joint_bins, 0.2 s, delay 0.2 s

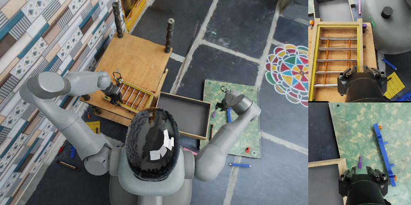R joints 30 53 -137 55 153 -34 -3, 488 -496 135, 5 -1 -100, -25 -97 0, 34. L joints 103 53 -38 -109 -50 -4 40, 368 239 377, -9 -23 -97, -94 33 1, 20. Camera -41 0 1533, 36 2 -93, 9 -100 2

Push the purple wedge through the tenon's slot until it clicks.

124 129 130 126 130 126 127 90 128 128 128 128 128 128 128 0
